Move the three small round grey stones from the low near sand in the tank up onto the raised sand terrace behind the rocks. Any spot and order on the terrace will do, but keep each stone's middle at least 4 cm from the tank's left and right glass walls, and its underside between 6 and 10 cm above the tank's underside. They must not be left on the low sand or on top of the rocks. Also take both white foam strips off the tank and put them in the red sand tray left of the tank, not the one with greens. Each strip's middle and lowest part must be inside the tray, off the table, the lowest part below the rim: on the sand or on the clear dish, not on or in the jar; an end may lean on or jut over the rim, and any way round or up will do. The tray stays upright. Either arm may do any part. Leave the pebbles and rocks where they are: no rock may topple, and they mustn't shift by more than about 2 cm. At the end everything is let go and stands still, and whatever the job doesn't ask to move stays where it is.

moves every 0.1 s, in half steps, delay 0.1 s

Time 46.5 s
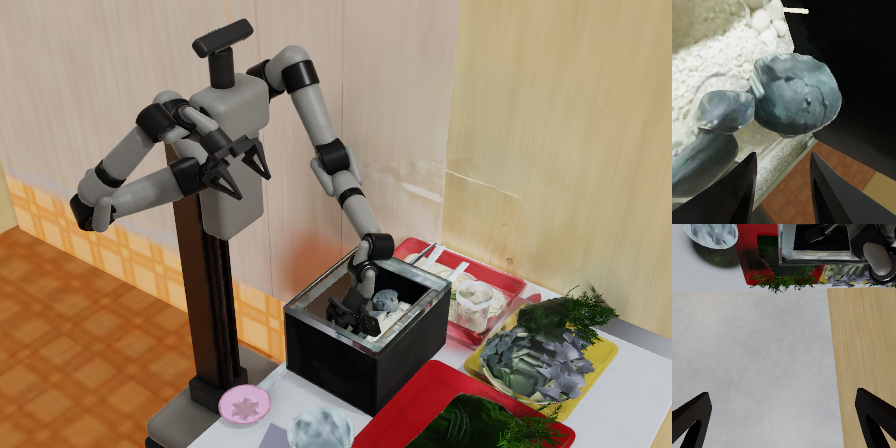C534 R460707591565563457557498582089e368729605 L497814587453582466424443468033e498734669

L456538492515494487500
L465536495514492485500
L475530493510492486500
L480526489505492487500
L487518492502496492496
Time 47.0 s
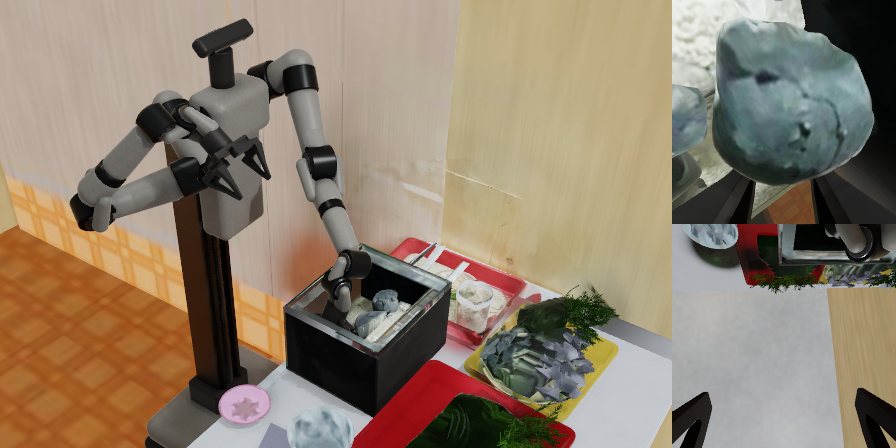C534 R460707591565563457557498582089e368729605 L489823585466590474421457456033e490734662

L491512497
L497508499502500499494
L493504497500500500494
L496502498500502500495
hold
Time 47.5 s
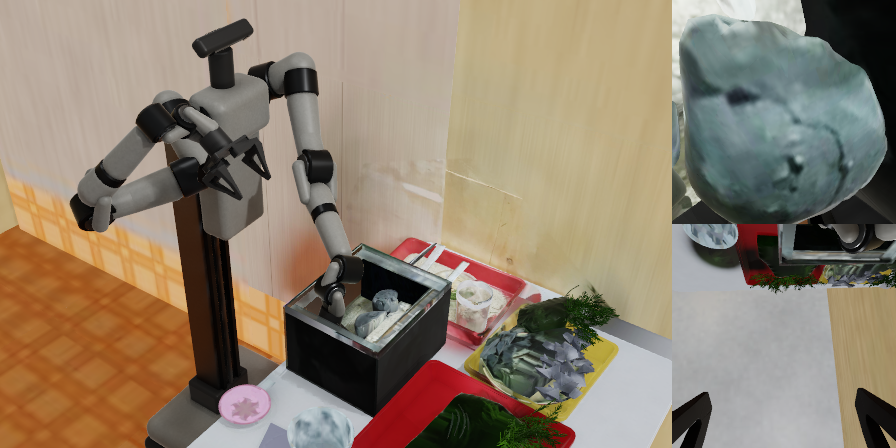C534 R460707591565563457557498582089e368729605 L487825584469591473420460454024e488735661

L502500503
L503500505
L507500510
L512502514
L520504518e509514516
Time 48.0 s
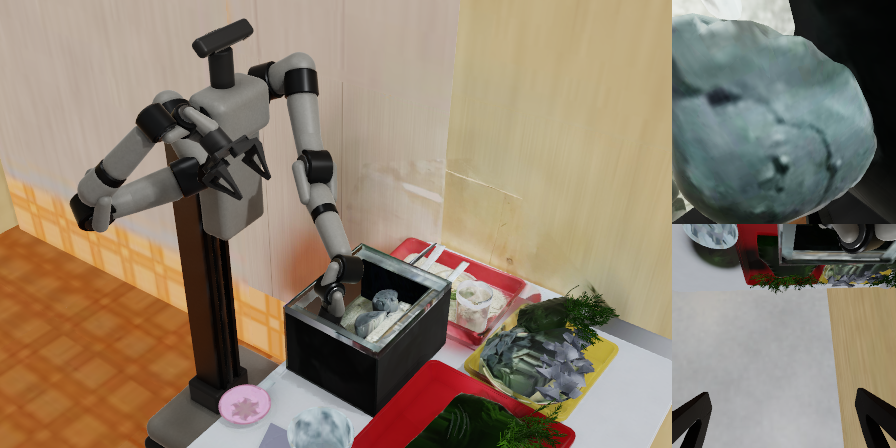C534 R460707591565563457557498582089e368729605 L487825584467591473421458455023e488736662

L521506520505500494500e507518517
L519508521505500494500
L514508520505502494500
L511506516507502495500
L508504512505502497500
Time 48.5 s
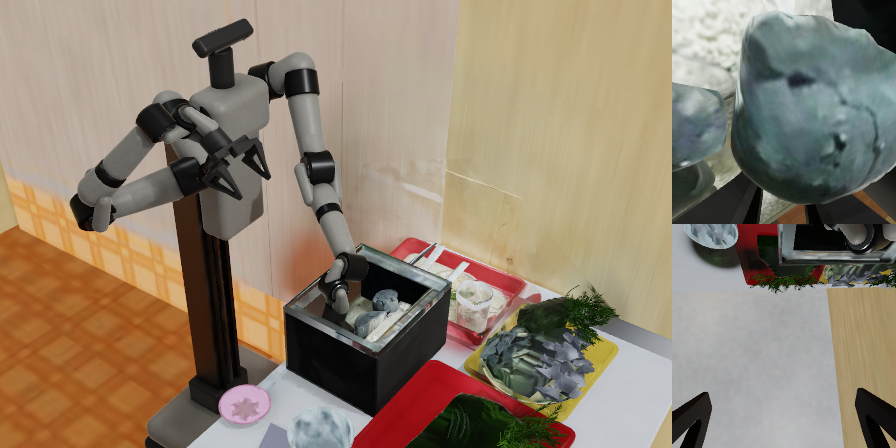C534 R460707591565563457557498582089e368729605 L490825586471592474419462455023e489738664

L504502509504504495507
L503502508504504495507
L505500504508504490506
L504500502510506486500
L499496496508506487500
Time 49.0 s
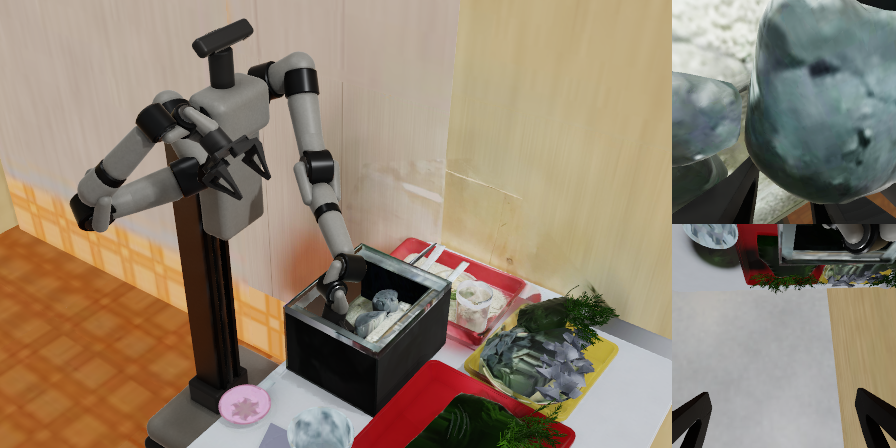C534 R460707591565563457557498582089e368729605 L492826588476595479416469455031e489736663

L499498496507506488500
L491502501505504497500
L492502503
hold
hold
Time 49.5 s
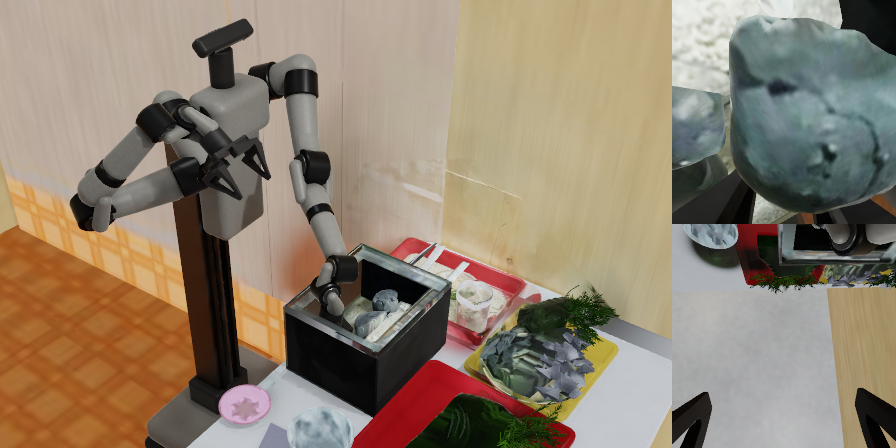C534 R460707591565563457557498582089e368729605 L492826587482597483413476456031e486735660

hold
hold
L498502501
hold
hold
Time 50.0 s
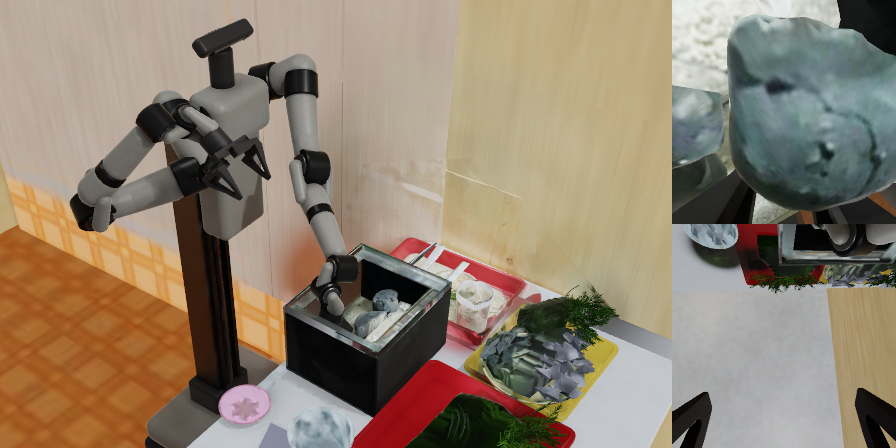C534 R460707591565563457557498582089e368729605 L492826587481597483413476456031e486735660

hold
L499514498
L498516497
L489504498501500502495
L503516508504502495495e486510497
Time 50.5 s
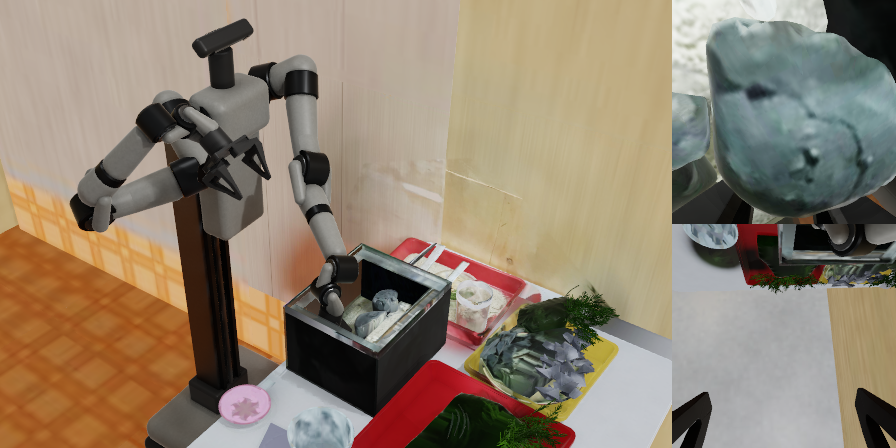C534 R460707591565563457557498582089e368729605 L492826586481597483413475457030e485736660

L488512501501500502494
L489504498499500503494
L486504497498500504494
L487504499498500504494
L498504504500500500495
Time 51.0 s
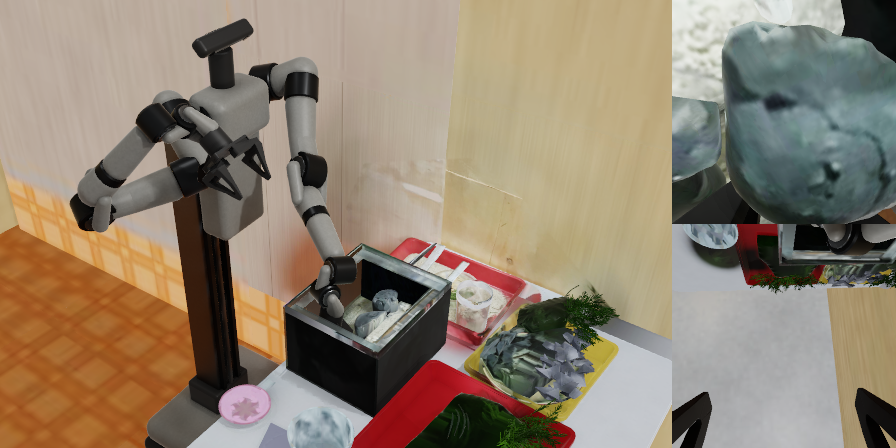C534 R460707591565563457557498582089e368729605 L491827586481597483413476457023e483737659

L502504503502500499495
L502504503502500499507
L502504503
hold
L501504502
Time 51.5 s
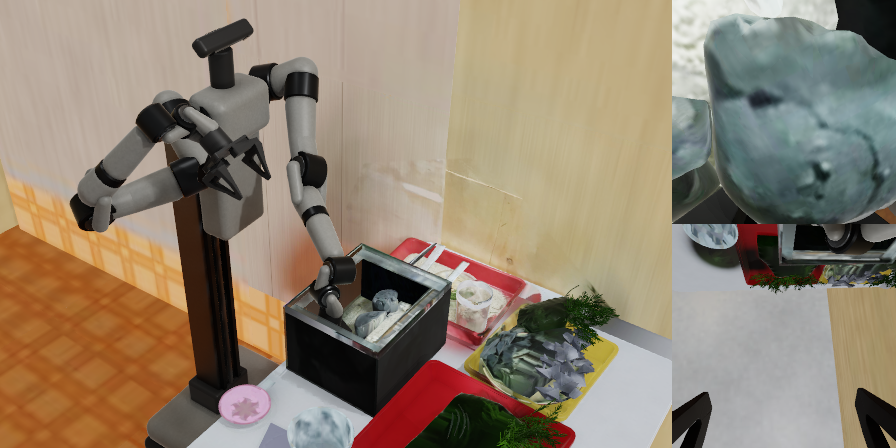C534 R460707591565563457557498582089e368729605 L491827586481597484413476457023e483737659

L500500500
hold
hold
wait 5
L500498500
L501496502
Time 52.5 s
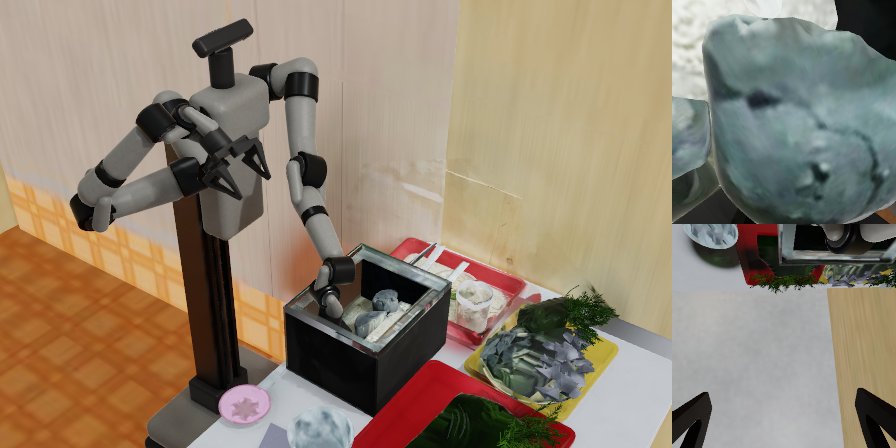C534 R460707591565563457557498582089e368729605 L491827586481597484413476457023e483737659

L501494502
L503494501
L504492499
L503490498
L503486498
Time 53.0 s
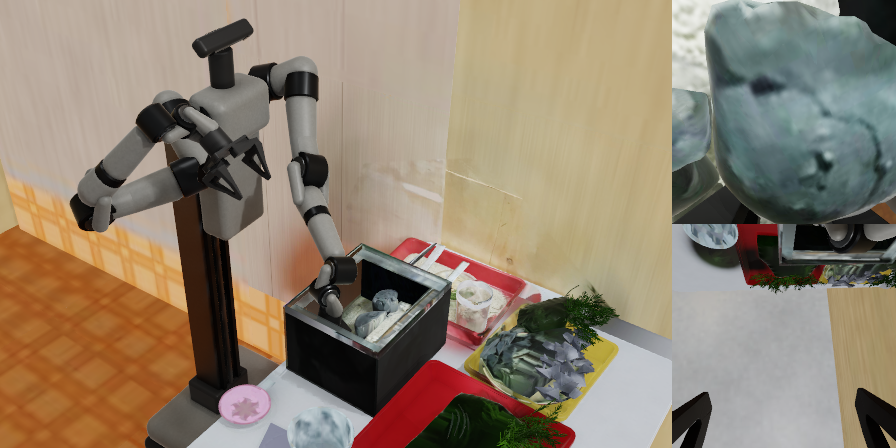C534 R460707591565563457557498582089e368729605 L491827587481597484413475456023e484737660

L503486498
L514478503497504507500
L516470506496508515500
L527460504489510522500
L533454502483512524500
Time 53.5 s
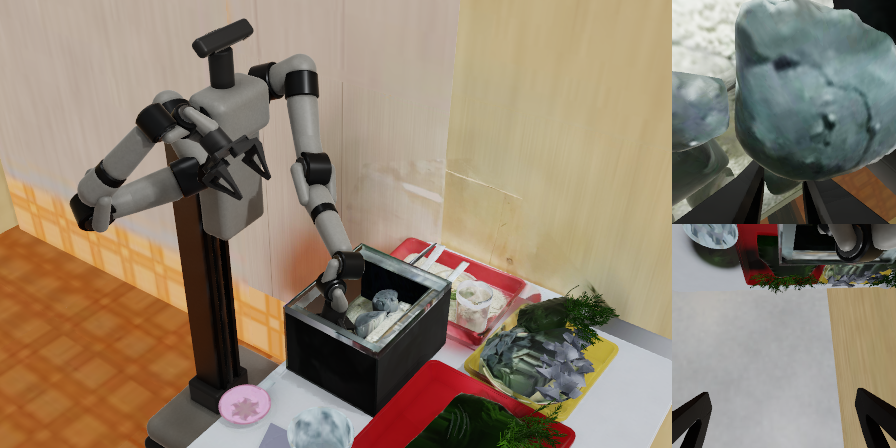C534 R460707591565563457557498582089e368729605 L492823588472594482414467460023e487738662

L528468502489506512500
L517488503
L496496498
L494494495
L495492493
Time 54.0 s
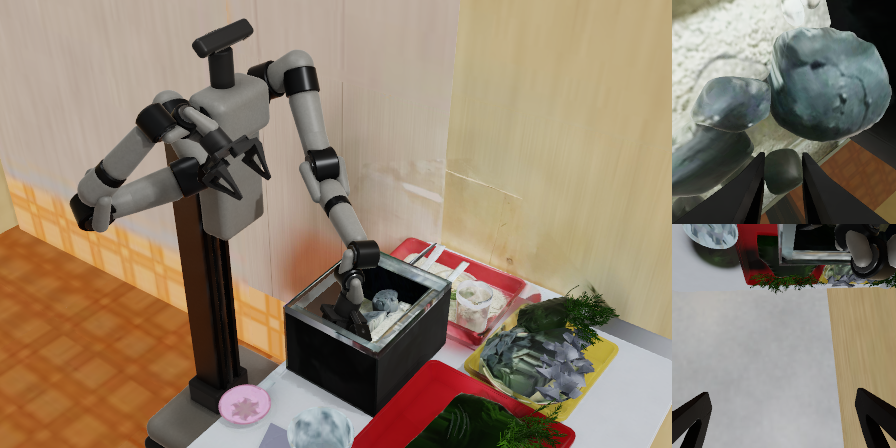C534 R460707591565563457557498582089e368729605 L497818589465591478416459466023e492737666

L495492493
L494494495
L496498498
hold
hold
hold
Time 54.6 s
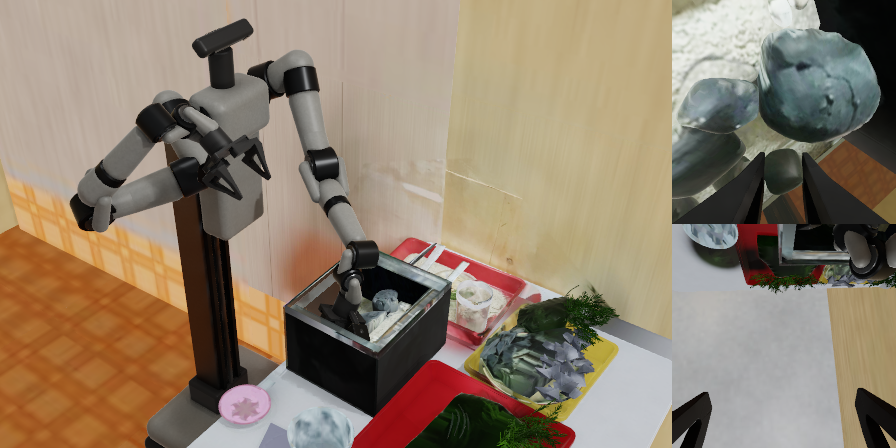C534 R460707591565563457557498582089e368729605 L495818588464591478416458466023e493736666

hold
L522478500491510504500
L542458501482518505500
L562458501483522492500
L559470505488526479500e534468518
L546474500492528474500
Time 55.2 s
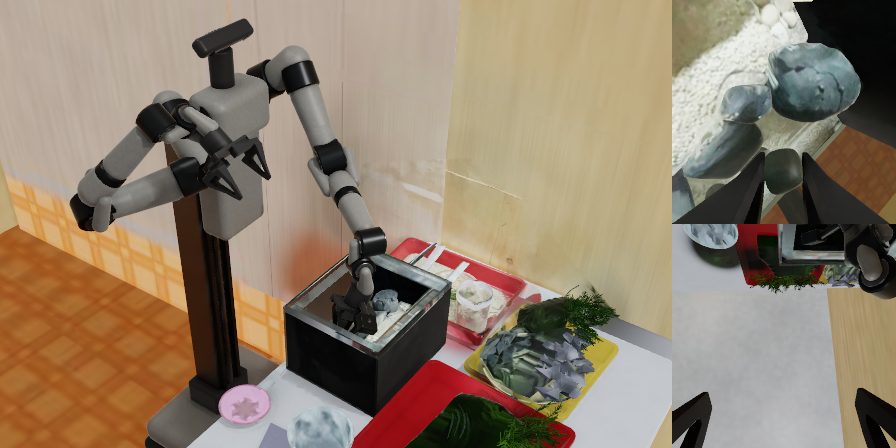C534 R460707591565563457557498582089e368729605 L502811589462589475411457482023e498733669

L547474497495526472500
L551478497496524469500
L543484499497524471500
L547492504501524470500
L546494507504524471500
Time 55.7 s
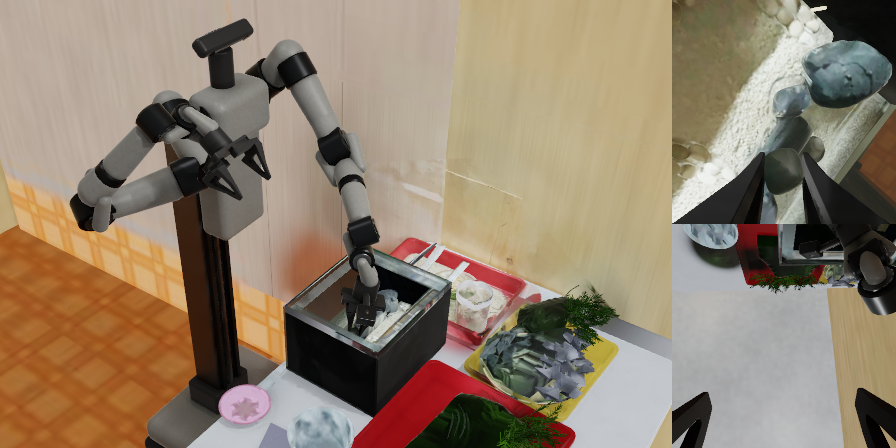C534 R460707591565563457557498582089e368729605 L512807589480596479402481505023e501726671

L544496508504524471500
L543498509504524473500
L548506518505524472500
L550508519508526473500
L549516522509526474500
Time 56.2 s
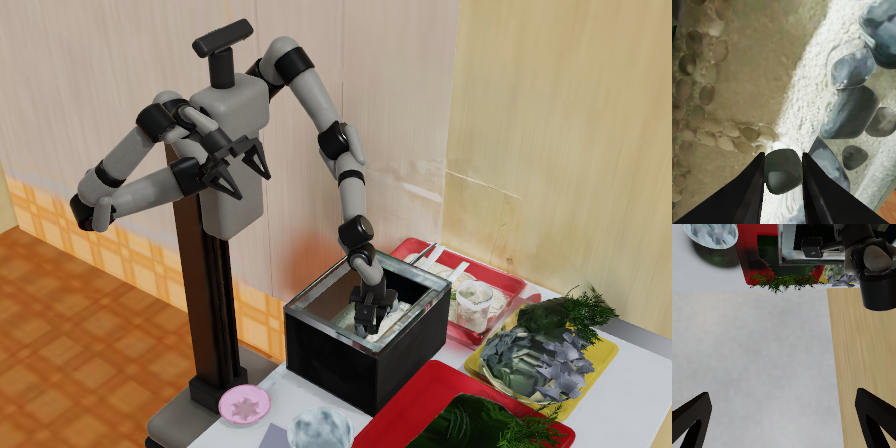C534 R460707591565563457557498582089e368729605 L523807592502599486404506527023e502722671

L553520524510526476500
L547524526509520484500
L544526525506512491500
L534520518504508495500
L522516514502506499500
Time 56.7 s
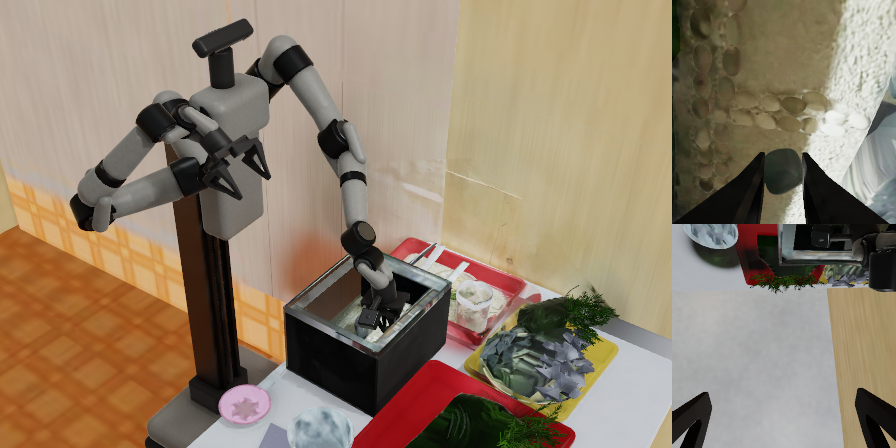C534 R460707591565563457557498582089e368729605 L534812596515598490412518544023e502721671

L507510507500504500514
L505506507502502499511
L503504505502500499506
L499504503
L499504503
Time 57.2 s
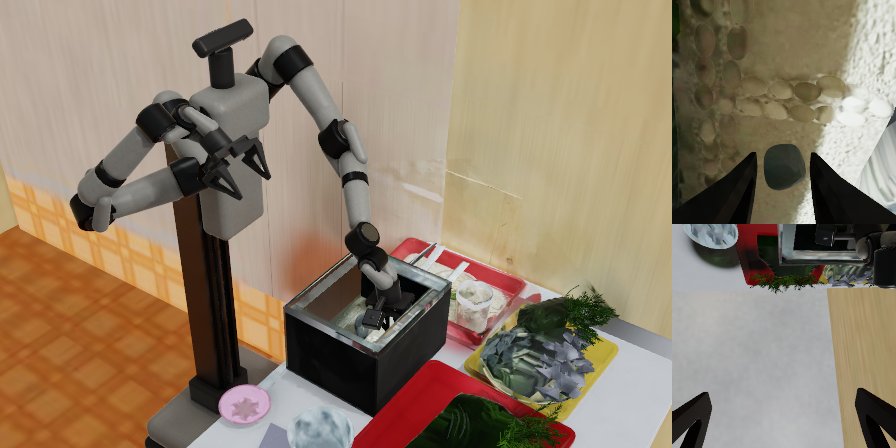C534 R460707591565563457557498582089e368729605 L536813597516598490413519546033e503721672

hold
L497490502504506495500
L494478502508510487500
L489460495507506493500
L491448494506500498500
L494464495
L496488498
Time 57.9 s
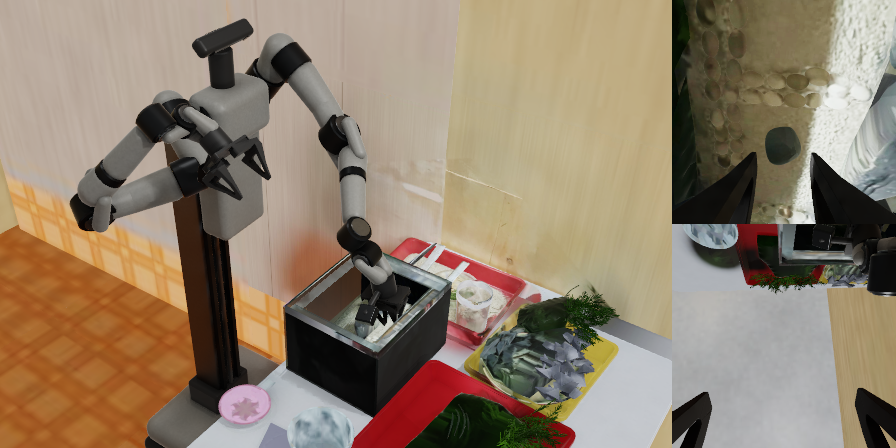C534 R460707591565563457557498582089e368729605 L534806597521598494417521551033e503718671

L497502502
L498502504
L498502504
L498502504
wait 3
L512472518499496503500
L525444534499490506500
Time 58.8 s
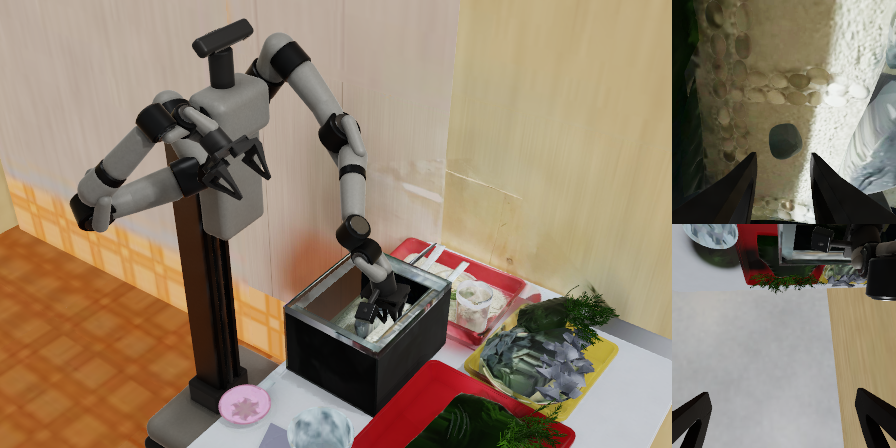C534 R460707591565563457557498582089e368729605 L533805597520598495416520551033e504716672

L551416545497486502500
L558408550494486502500
L559412554492484503500
L560418559491482501500
L564430568490482500500
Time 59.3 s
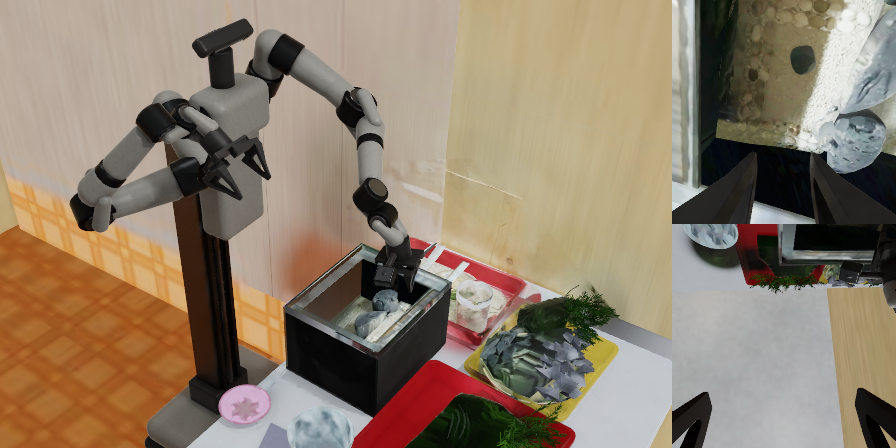C534 R460707591565563457557498582089e368729605 L542787609515599493410516540033e514706686

L565436574490482500500
L565446570492482496500
L553456556493486493500
L536466538494492495500
L525476526495494496500
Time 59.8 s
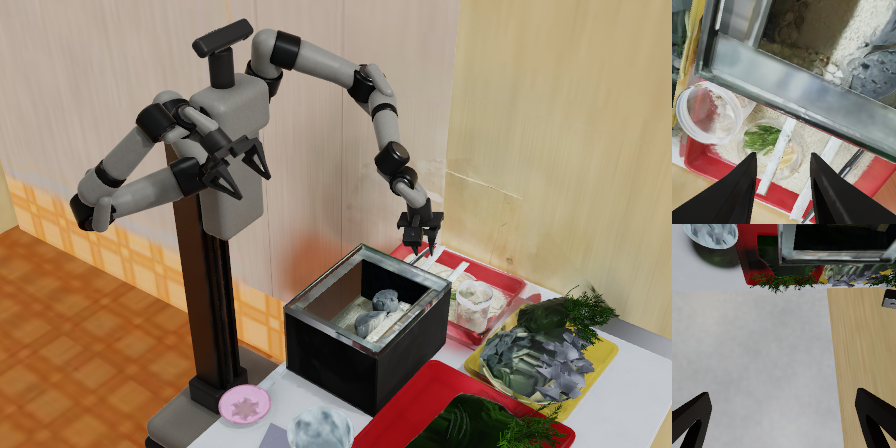C534 R460707591565563457557498582089e368729605 L554774625516598489405518527033e520698703

L525476522495494496500
L521478520497494495500
L519480516497496495500
L517482510497498495500
L515484507496498498500
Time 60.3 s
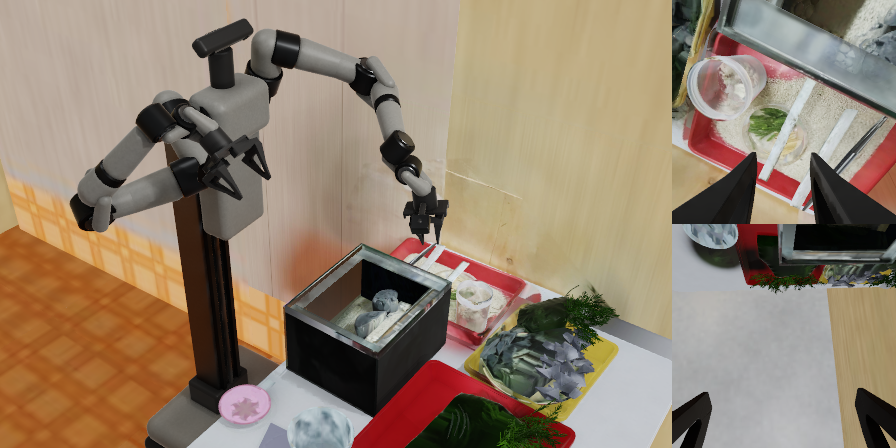C534 R460707591565563457557498582089e368729605 L558771630518598488404520522033e521696709

L513484505496498498500
L513484505497498495500
L511484505
L509486503498498497500
L509488499
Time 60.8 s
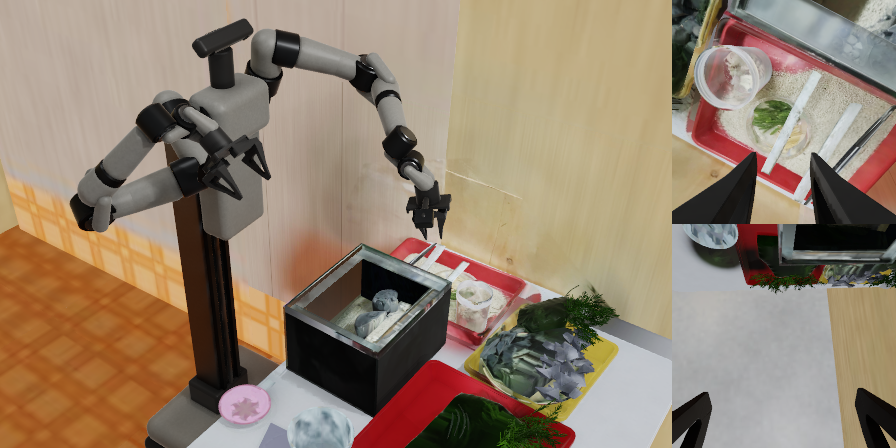C534 R460707591565563457557498582089e368729605 L560769633519597487404521520033e521695711

L505492497
L505494497
L505494497
L505494497
L505494497
L502496499
hold
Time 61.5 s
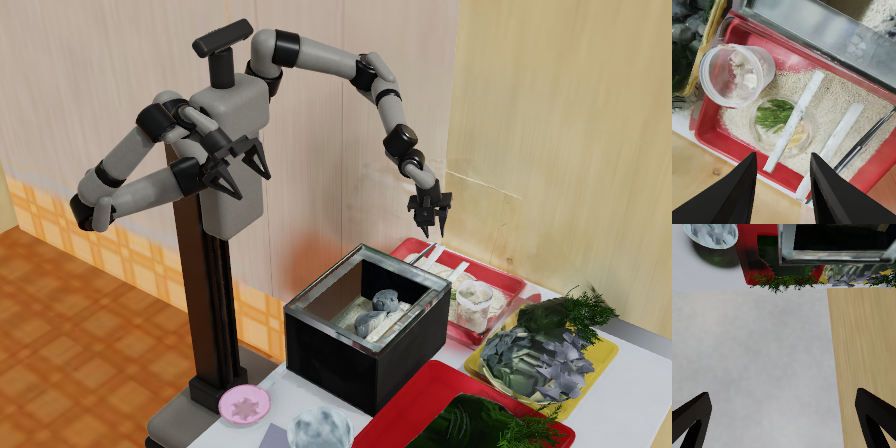C534 R460707591565563457557498582089e368729605 L561768633519597487404522519033e521695712

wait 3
R501500502e500500500
R504498502506498498500e502500499
R509494506513496494500e504502495
R514488510520496491500e505502494
R516480513527494486500e509502492
R520476515533492485500e510504490
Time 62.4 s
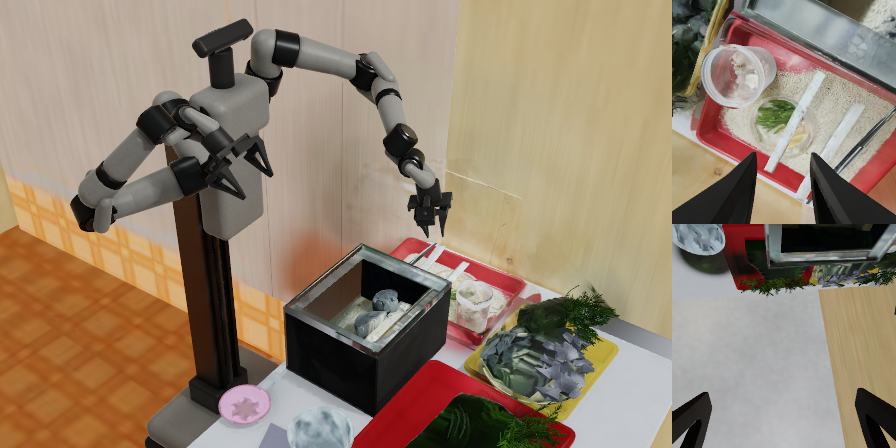C534 R461706592568564464555489583089e369729604 L561768633520597487404522519033e521695712

R521468517540492480500e512504489
R524458517543490478500e514504488
R525452515547490477500e516504484
R526442514553488475500e519504482
R527432511557488473500e521504481
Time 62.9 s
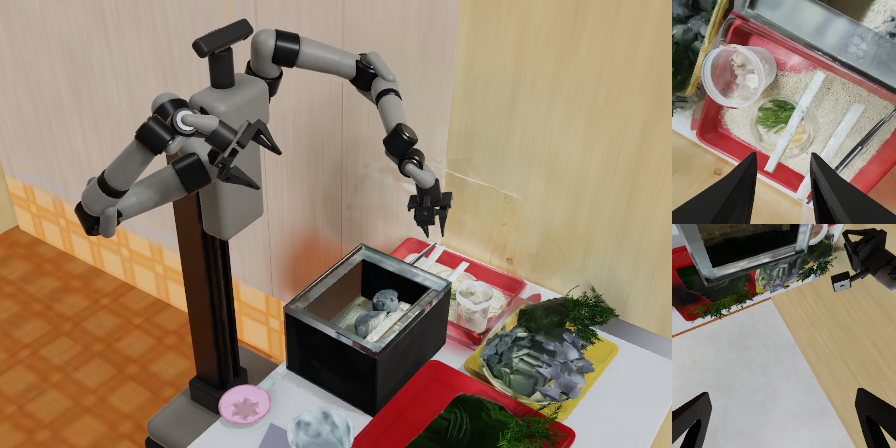C534 R468698596580560494543450575089e372729601 L561768633520597487404522519033e521695712

R525424505561488473500e524502481
R523418499564486473500e525502480
R523412487567488474500e529500478
R523406477570488474500e530500477
R525406466572488475500e533498477
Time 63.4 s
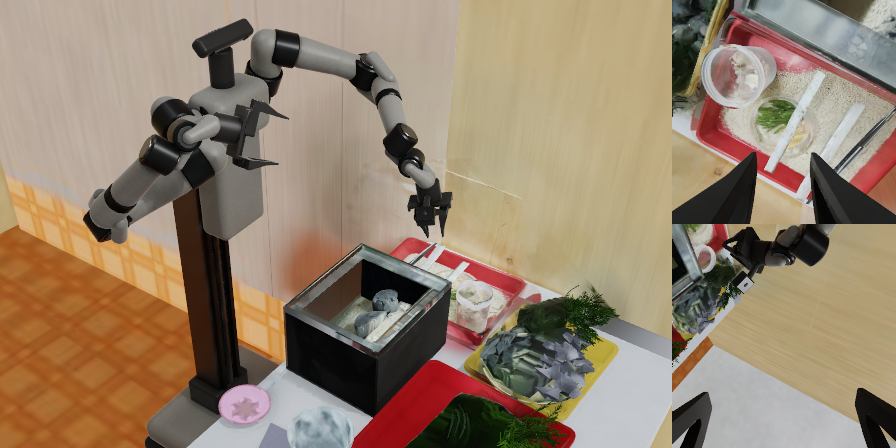C534 R475680596589534532521410537089e379730595 L561768633520597487404522519033e521695712

R527410455576488477500e533496477
R530414445577488478500e536496478
R537422433578490483500e539492478
R544434426580492489500e539490478
R553450422579492495500e541488479
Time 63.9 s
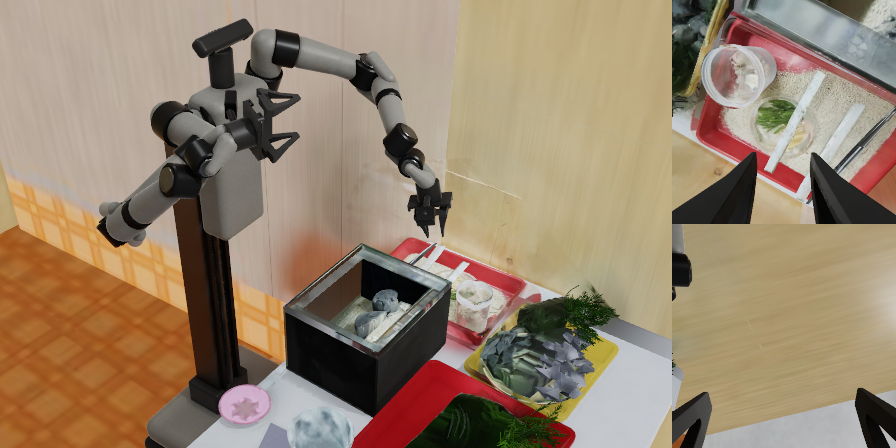C534 R485661582586489549505405470089e387728590 L561768633520597487404522519033e521695712

R565468421577492498500e542486481
R577486425575492504500e544482482
R587504433574492512500e544480482
R598526445571492519500e543478485
R604544460567494524500e543476488
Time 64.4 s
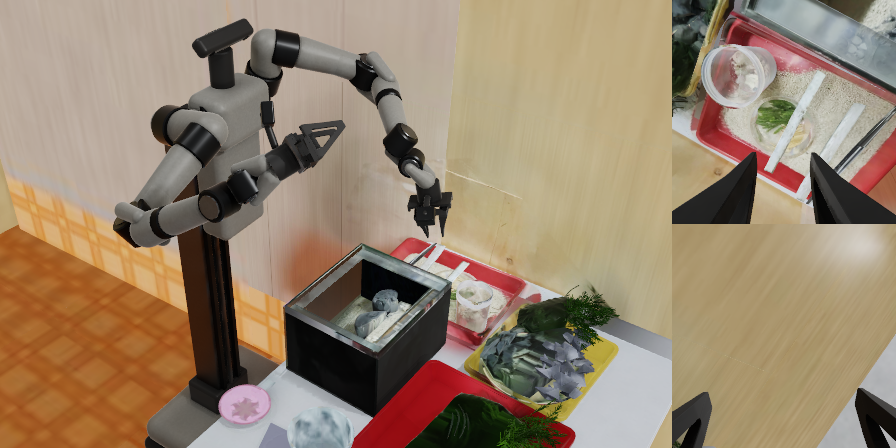C534 R505660564585464538515446417089e398724585 L561768633520597487404522519033e521695712

R608564477563494532500e541474489
R608580494558494538500e540472492
R602594515553494541500e542472493
R593608533546494546500e538470496
R582620548540494551500e537468497
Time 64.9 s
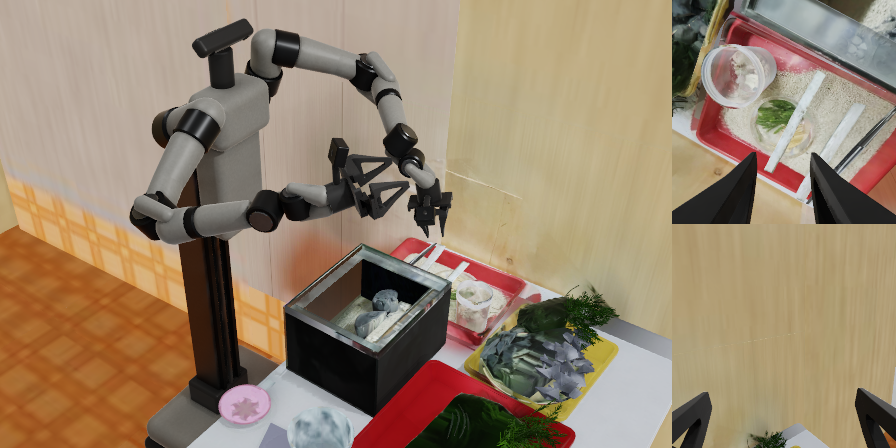C534 R533684562594478526528504404089e408718583 L561768633520597487404522519033e521695712

R567626558532496553500e536466500
R549628568526494555500e534466501
R530628572521494556500e531466503
R510628571515494557500e529466504
R493626571510494556500e526466506
